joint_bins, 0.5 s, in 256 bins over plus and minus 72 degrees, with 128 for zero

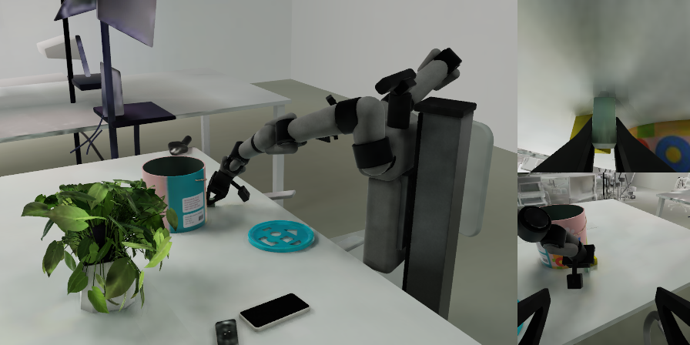R joints -21 126 -45 -145 80 -39 -18, 402 -224 254, 78 61 -15, 62 -79 -1, 89. L joints -72 -8 -95 -28 -27 -7 -42, 635 38 23, 50 15 -86, -50 85 -14, 14. Camera -660 1527 845, 55 -76 -34, -81 -59 0

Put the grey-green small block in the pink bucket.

128 128 128 128 128 128 128 253 94 149 122 85 160 146 115 0
